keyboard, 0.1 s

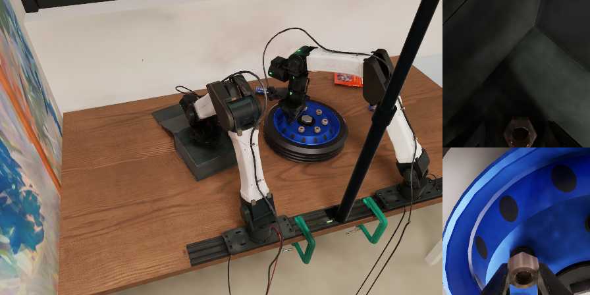R 250 815 968, 0 100 -1, 69 1 72, 20. L -38 890 938, 18 87 45, 94 -2 -35, 42. Camera 912, 0 70 71, 100 0 0

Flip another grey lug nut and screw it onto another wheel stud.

R> a1 e11 x6
